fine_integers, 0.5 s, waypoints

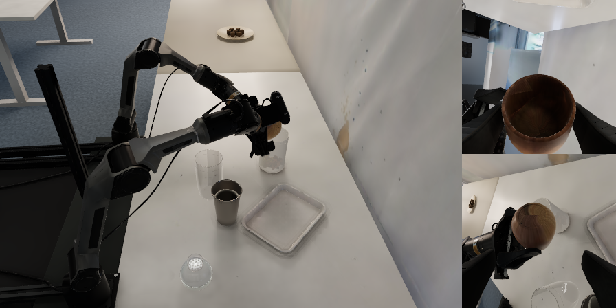R 436 6 294, 31 71 -63, 29 -70 -65, 100. L 460 84 238, 51 -84 -16, 83 53 -17, 74. Camera 299 -783 851, 6 77 -63, 100 -7 1
43560,596,29412,-23027,-1995,-5179,9980,46009,8408,23835,7470,16527,-8737,7422

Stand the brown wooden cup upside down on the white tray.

43560,598,29411,-23027,-1995,-5178,9980,44843,6732,24704,8364,16610,-8311,3399
